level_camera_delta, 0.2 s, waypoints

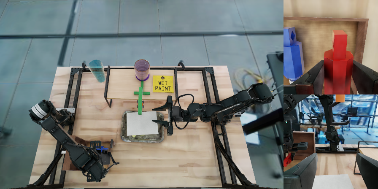R 53 792 257, -100 0 3, 3 -4 100, 49. L -246 970 59, 1 100 0, 3 0 -100, 32. Camera 1038, -1 91 42, 100 1 0

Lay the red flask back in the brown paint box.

R500500500500500500501 L499506500500500500468
